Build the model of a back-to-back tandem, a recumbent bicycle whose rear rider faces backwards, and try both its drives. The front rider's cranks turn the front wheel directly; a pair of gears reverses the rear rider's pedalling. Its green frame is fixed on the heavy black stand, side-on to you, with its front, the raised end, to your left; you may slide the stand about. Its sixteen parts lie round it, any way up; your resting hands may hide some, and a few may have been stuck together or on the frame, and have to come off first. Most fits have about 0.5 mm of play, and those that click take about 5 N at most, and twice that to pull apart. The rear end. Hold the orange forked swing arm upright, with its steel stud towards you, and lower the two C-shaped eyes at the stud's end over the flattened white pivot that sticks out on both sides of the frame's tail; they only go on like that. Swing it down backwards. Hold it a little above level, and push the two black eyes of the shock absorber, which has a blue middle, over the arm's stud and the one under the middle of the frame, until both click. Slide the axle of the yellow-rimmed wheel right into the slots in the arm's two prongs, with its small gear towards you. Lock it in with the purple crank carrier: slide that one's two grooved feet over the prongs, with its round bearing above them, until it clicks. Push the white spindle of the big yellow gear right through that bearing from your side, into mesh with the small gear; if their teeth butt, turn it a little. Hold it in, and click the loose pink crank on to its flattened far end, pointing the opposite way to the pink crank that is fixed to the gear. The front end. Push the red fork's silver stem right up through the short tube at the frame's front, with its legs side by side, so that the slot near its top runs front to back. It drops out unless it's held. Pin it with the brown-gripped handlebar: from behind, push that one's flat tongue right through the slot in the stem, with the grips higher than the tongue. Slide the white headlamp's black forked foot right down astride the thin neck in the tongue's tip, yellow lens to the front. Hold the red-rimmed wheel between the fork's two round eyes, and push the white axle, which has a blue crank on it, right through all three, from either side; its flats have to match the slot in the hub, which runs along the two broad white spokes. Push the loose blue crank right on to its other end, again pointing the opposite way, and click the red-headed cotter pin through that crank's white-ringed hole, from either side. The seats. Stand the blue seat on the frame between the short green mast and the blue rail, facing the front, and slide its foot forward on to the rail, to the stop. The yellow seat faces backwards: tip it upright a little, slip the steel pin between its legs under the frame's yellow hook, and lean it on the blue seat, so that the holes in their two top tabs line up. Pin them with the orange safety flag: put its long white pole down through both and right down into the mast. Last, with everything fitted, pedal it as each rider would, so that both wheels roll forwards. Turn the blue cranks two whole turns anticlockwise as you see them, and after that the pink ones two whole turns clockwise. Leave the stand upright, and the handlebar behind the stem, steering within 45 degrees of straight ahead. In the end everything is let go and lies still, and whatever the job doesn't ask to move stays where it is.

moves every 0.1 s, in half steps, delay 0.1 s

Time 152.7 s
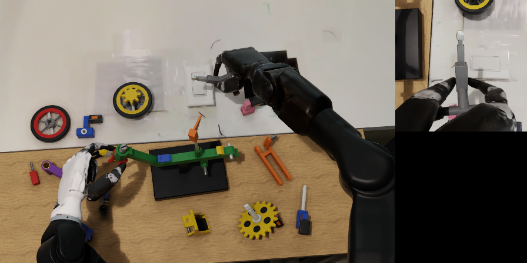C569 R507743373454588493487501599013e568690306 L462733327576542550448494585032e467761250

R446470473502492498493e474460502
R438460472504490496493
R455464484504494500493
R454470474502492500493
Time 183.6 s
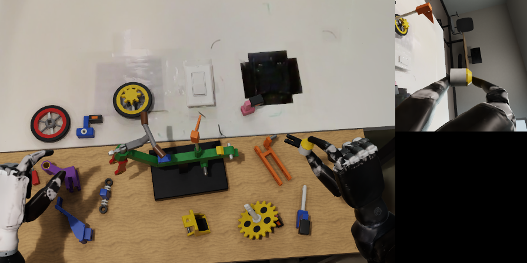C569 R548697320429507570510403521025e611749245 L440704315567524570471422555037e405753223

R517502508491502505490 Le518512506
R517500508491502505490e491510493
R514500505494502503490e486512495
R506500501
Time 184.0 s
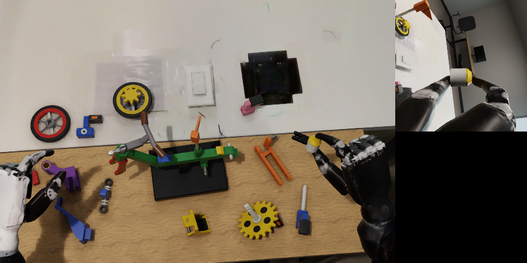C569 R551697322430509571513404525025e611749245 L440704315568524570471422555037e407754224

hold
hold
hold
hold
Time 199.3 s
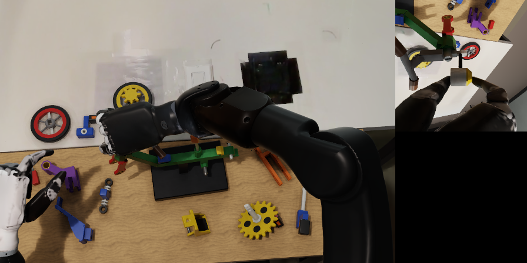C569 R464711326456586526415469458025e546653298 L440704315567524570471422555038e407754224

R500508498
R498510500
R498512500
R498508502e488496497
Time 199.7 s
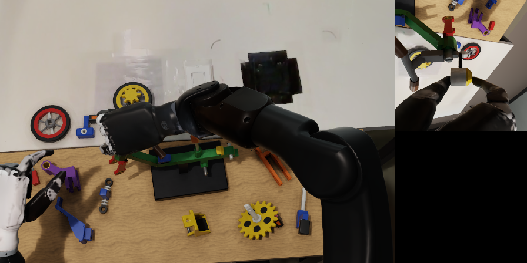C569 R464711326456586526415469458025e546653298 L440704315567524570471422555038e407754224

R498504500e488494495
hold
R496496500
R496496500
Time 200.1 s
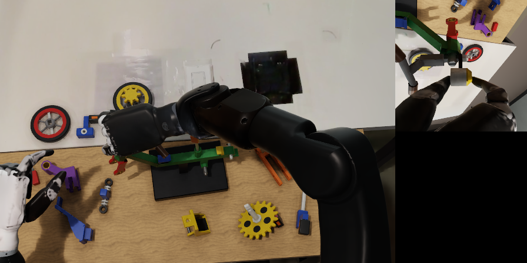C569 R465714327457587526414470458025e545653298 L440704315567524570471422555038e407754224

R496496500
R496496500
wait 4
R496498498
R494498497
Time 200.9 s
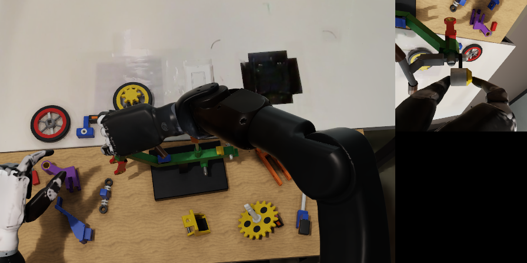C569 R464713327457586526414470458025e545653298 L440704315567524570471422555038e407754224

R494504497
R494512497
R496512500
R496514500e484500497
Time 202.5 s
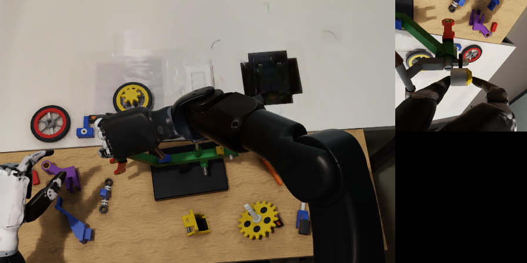C569 R463715326457586527414470459025e542653297 L440704315567524570471422555038e407754224

R504494504498506500529
R504496502500502498529
R504498502500502498516
R504498504500502500505
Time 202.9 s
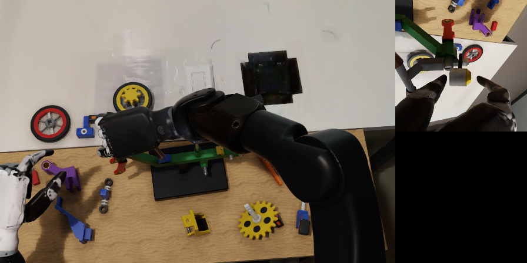C569 R463715326457586527413469461040e542652297 L440704315567524570471422555038e407754224

R504498502
R504498502
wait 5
R511476493
R523452486
R544442484504498502500
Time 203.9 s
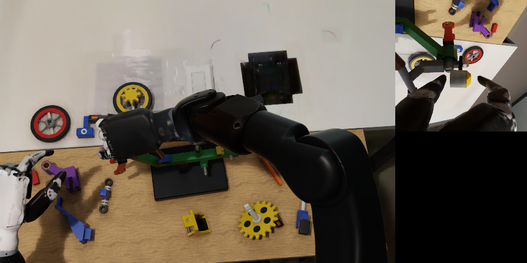C569 R464713324458587526413469461041e545650296 L440704315567524570471422555038e407754224

R558446483507494507500
R549462491507496507500
R557474497509496507506
R569482496513494509506
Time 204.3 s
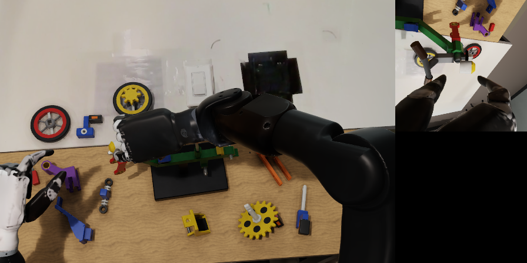C569 R473706322454585527415468458041e553643294 L440704315567524570471422555038e407754224

R579486493513492509500
R554488501507498507500
R552498507507500507505
R564510508513498507505
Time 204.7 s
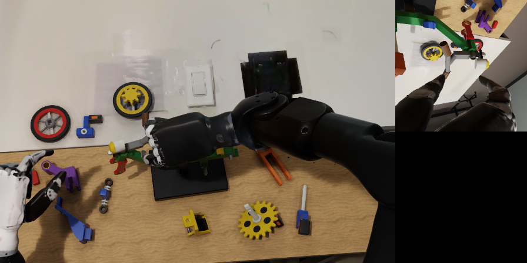C569 R485704321448579533419468451044e566641293 L440704315567524570471422555038e407754224

R576522503514496505500
R556514507508500503500e564522504
R549524509504502504500e562534508
R557534509505502507500
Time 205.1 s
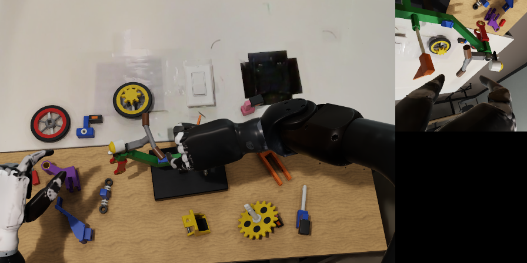C569 R495706321445574538422470445045e576643293 L440704315567524570471422555038e407754224

R570548509506502505500
R549534509
R544536506502502502505e552542505
R550546503506502505505e562554504
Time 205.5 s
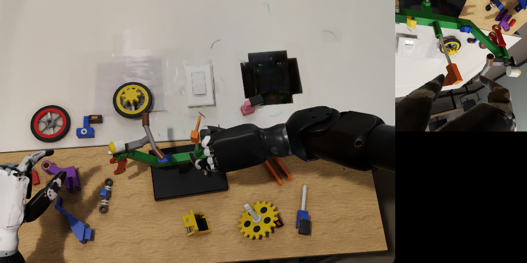C569 R504713323445572541422471445046e584648293 L440704315567524570471422555038e407754224

R562560504501504506500
R548546504
R544546502500504502505
R548550499506502503505e557560493
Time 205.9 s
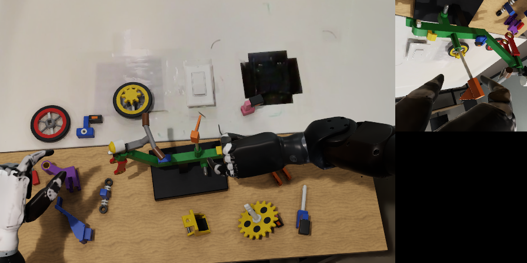C569 R514721324443569545422471445048e595658293 L440704315567524570471422555039e407754224

R555560495504504504500e569572490
R546550498498508504500
R547552496500506502500
R551554495508504503500
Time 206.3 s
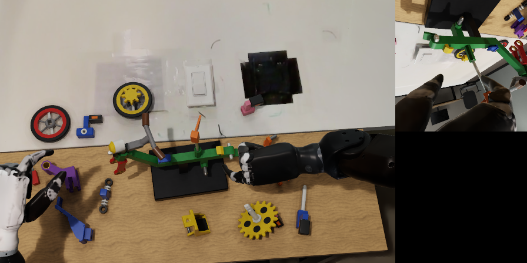C569 R521729323442566548422472444049e603668292 L440704315567524570471422555039e407754224

R557562493508504505500e558572477
R543548494e552566477
R546554498504508500500
R554562503512506499500
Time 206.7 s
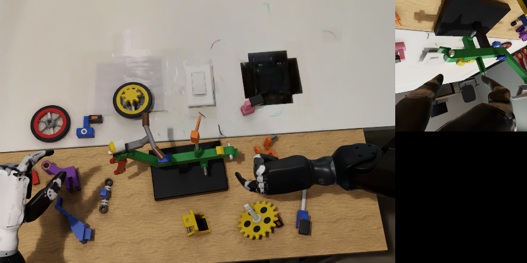C569 R527737321440562551423472443049e610676289 L440704315567524570471422555039e407754224

R558566501514506499500
R542550500508506499500e537558471
R538554502508506497500e535564471
R545564510513508495500
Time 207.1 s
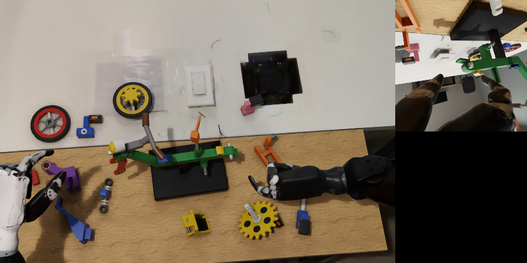C569 R535745323441554560422480441049e616686285 L440704315567524570471422555039e407754224

R553578511515508493500
R536554503509506495500e520550478
R530556503505506494500
R531562507509506491500
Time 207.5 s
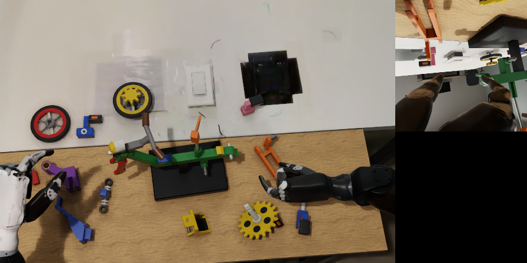C569 R542755325445551566419488442049e619695282 L440704315567524570471422555039e407754224

R531564509509508491500
R522556502505504494500
R514536499
R512532497500502496500
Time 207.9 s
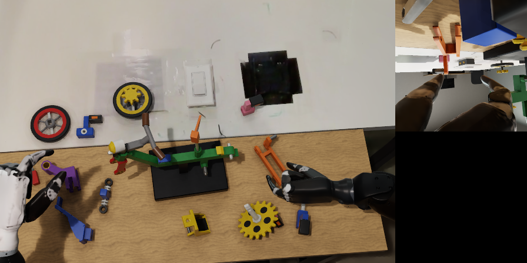C569 R547764327451550571416495446049e620702279 L440704315567524570471422555039e407754224

R510528501503502494500e508536481
R508528501e508542477
R510530497498504498500
R511532491498502496500
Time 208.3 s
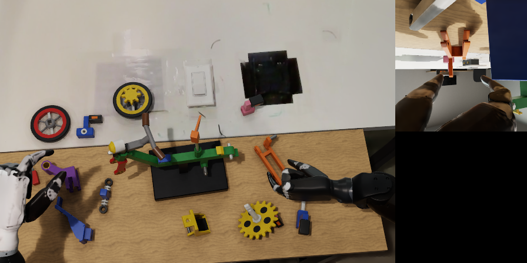C569 R548766329452547574416498447049e621706277 L440704315567524570471422555039e407754224

R509528495
R508524499500502496500e504532480
R506522499e506538476
R507520493
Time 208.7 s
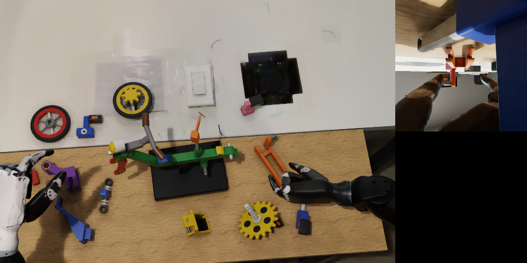C569 R549769330454548575415500447049e621710275 L440704315567524570471422555039e407754224

R505520490
R505514492
R505510494
R503508494
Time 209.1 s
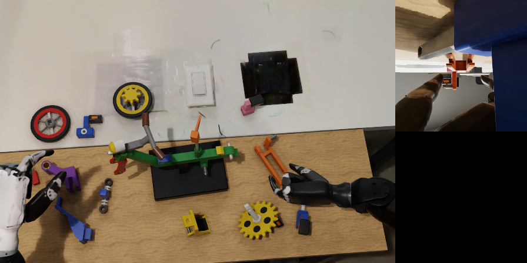C569 R549771329454548575414500448049e621713274 L440704315567524570471422555039e407754224

R502508496
R502506498
R502504498
hold
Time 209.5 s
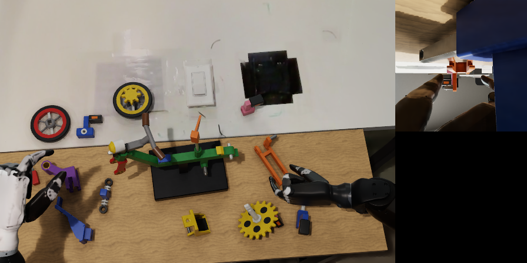C569 R549772329454549574415500448049e621713274 L440704315567524570471422555039e407754224

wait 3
R493508509500500498500
R489516515
R482514516
R483508514e486532499
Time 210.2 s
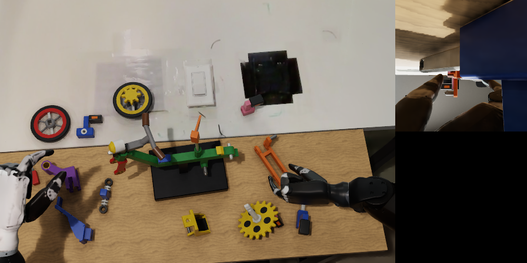C569 R549774330456550574414501448049e620715274 L440704315567524570471422555039e407754224

R487506515e488534495
R489504513
R491514507
R491510509
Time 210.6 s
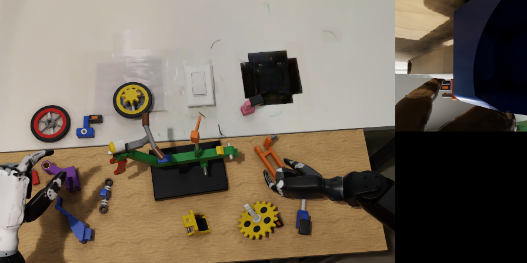C569 R547775333455549574415501448049e617719275 L440704315567524570471422555039e407754224

R491506511
R491502509e490524495
R493498505500498500460e495520491
R496500502500500502460
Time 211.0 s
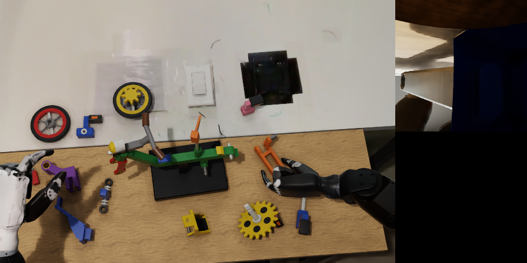C569 R545776335455549574415501447033e616722275 L440704315567524570471422555039e407754224

R500502498500500500472
R500502498500500500475
R500500500500500500475
R500500500500500500475
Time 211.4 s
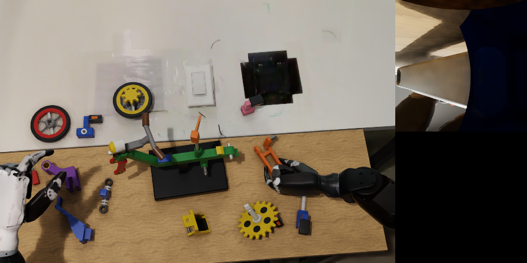C569 R545776335455549574415501447031e616722274 L440704315567524570471422555039e407754224

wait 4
R500472500
R500442500
R496428500497506514490
R499422508494514526490
R500432502489516531490
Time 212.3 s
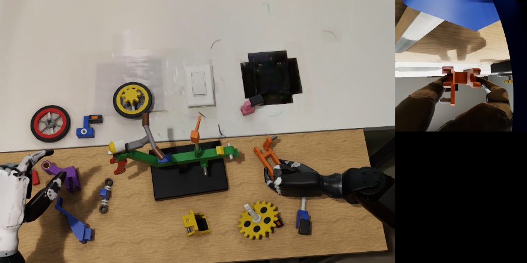C569 R544768333453550573414494449031e618720273 L440704315567524570471422555039e407754224

R502440496487516531490e519508470
R505448490485516531490e519512468
R507450487483516533490
R509454485483514533490
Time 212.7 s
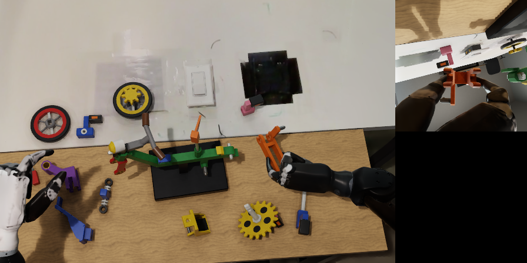C569 R544756333451546574413470461031e622720269 L440704315567524570471422555039e407754224

R509452487483514533490
R509452489483512531490
R509452487483512531490
R511452489483512533490
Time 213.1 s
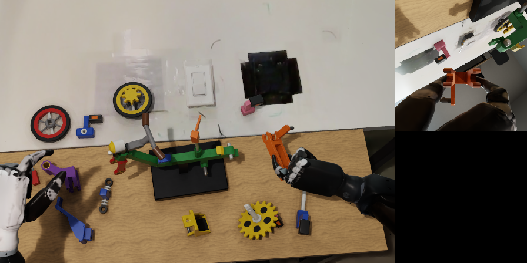C569 R545745330447545572421443476031e625720263 L440704315567524570471422555039e407754224

R511456489481512532490
R511458489481512530490e509516469
R511458491483512531490e507518469
R509460489481510532490
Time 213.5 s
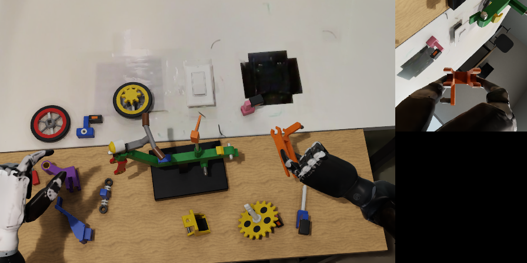C569 R547736329443541571435425491031e627722258 L440704315567524570471422555039e407754224

R509464491479510532490
R509458495481510532490
R509458495481510532490
R510458497481510532490e498522476
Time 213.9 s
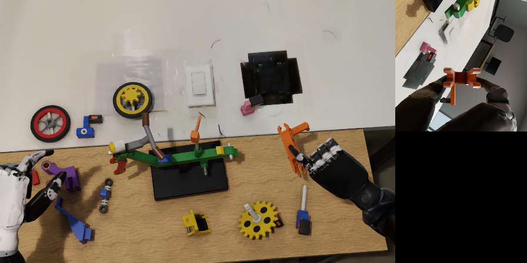C569 R549728328439538569454412508031e628724254 L440704315567524570471422555039e407754224

R510458497481510532490e496526476
R509458495481508534490
R507460493481506534490
R512454497481506532490
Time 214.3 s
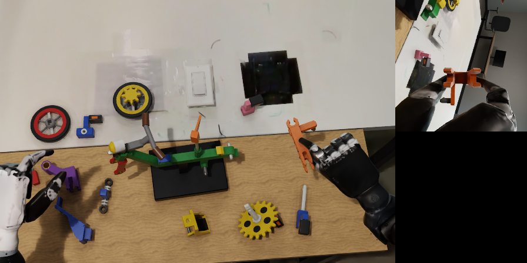C569 R551721328436535568473406522031e628727250 L440704315567524570471422555039e407754224

R512452497483504533490
R514450495483504533490e490528481
R516450496483504535490e488532481
R519448490483502537490
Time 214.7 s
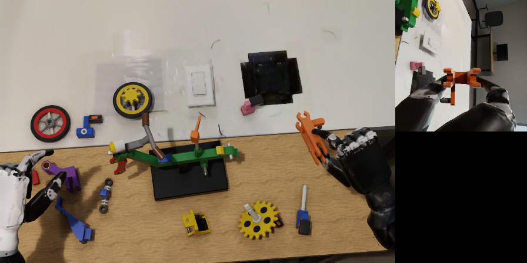C569 R555710328430527566499407537031e628729247 L440704315567524570471422555039e407754224

R521450488483500535490
R529446491485500535490e496514484
R535448493485502535490e494518483
R528462505484496523490
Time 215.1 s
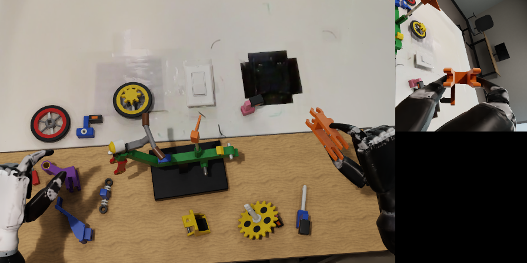C569 R560701327425519564519414547031e627731245 L440704315567524570471422555039e407754224

R513480513483488510490
R492494523484480497490
R479502532483476486490
R469512533479476484490
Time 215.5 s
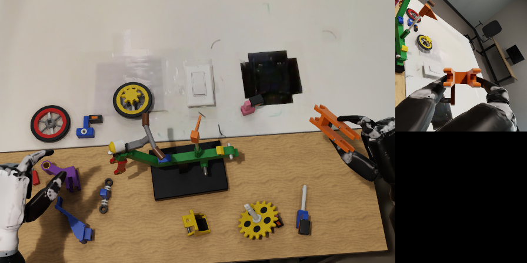C569 R560701330418525551516425564031e628728248 L440704315567524570471422555039e407754224

R465518533477478486490
R455520526475480488490
R450522523473480489490
R438512514473482487490
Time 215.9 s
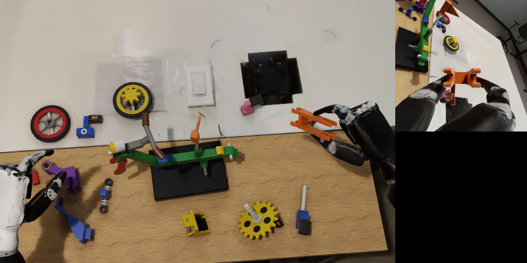C569 R553709335415540533500437578031e627723256 L440704315567524570471422555039e407754224

R433504512473484485490
R427486503473486485490
R425474503473488483490
R426472501478492482490
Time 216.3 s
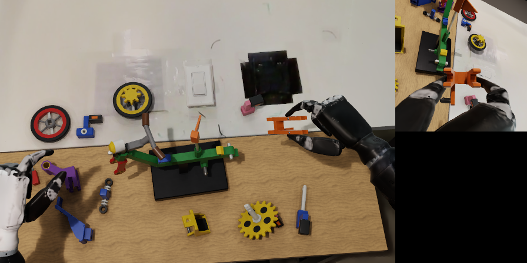C569 R542715337419557514488460591031e624716268 L440704315567524570471422555039e407754224

R427472503478494480490
R443484507483500470490
R450486517485506464490e435250572
R450502515486510460490
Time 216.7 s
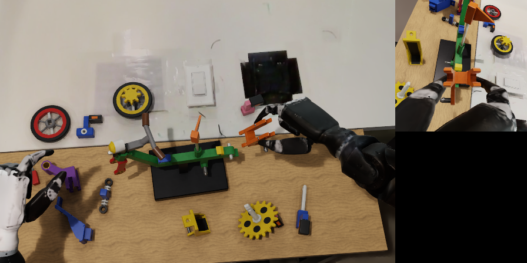C569 R529718334425566497479480596031e619695281 L440704315567524570471422555039e407754224

R453512514486512458490
R460510518492512461490
R468496517499508468490
R471488513504502476490e420398523
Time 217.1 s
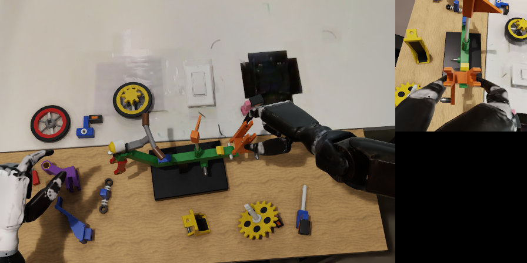C569 R524725334437577491482497598031e608672290 L440704315567524570471422555039e407754224

R471486507507498485490
R474492502505498490490
R482502498501500492490
R486506497499500494490
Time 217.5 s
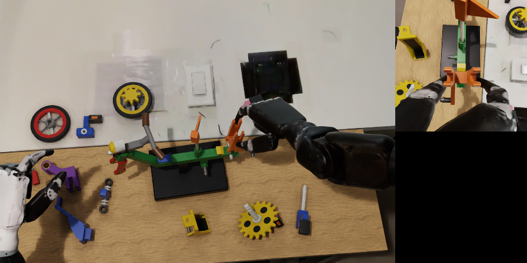C569 R519726335446584492483498598031e596660293 L440704315567524570471422555039e407754224

R488504499501500494490
R490504501501500494490e459468504
R488504501501500492490e455464504
R486494503
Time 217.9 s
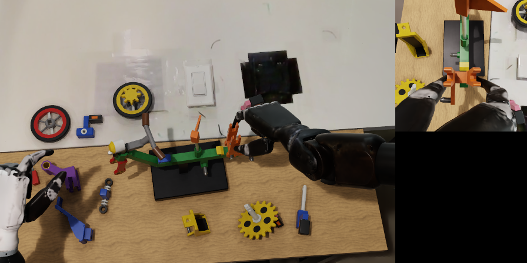C569 R519730335449586491484501599031e592657295 L440704315567524570471422555039e407754224

R488488503
R494490503
R498492504e492488497
R498492504
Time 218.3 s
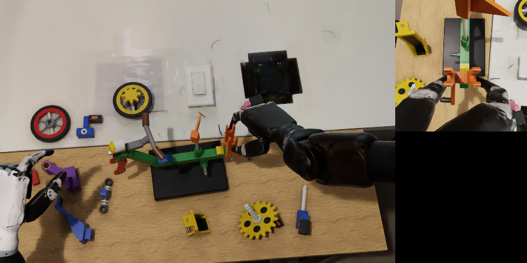C569 R518729334451587491483500599031e588655295 L440704315567524570471422555039e407754224

R496490504
R496492502
hold
hold
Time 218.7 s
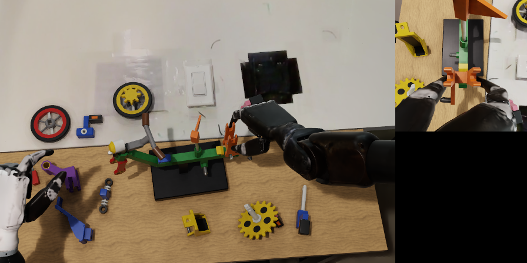C569 R518728335451587492483499599031e588654295 L440704315567524570471422555039e407754224

hold
hold
hold
hold
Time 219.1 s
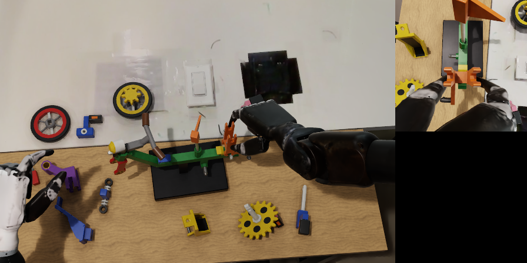C569 R517728335450587492483499599031e588654295 L440704315567524570471422555039e407754224

hold
R504506502
R508510505
R512514505502502502490
R512512505e484486500
R510518499e474482502
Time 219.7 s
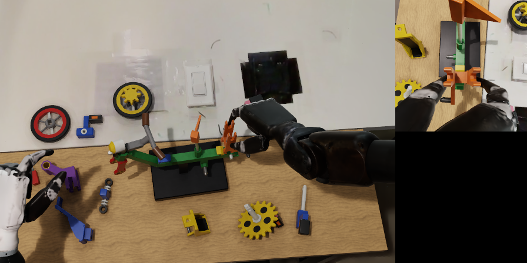C569 R518729336449586493483498599031e587654295 L440704315567524570471422555039e407754224

R506516501
R492502501
hold
hold
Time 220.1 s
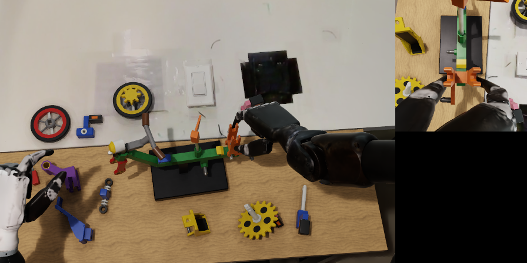C569 R519732336450586493484498599031e585652295 L440704315567524570471422555039e407754224

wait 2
R500504502
R500506504
R500506502
Re488492501
Re488492499
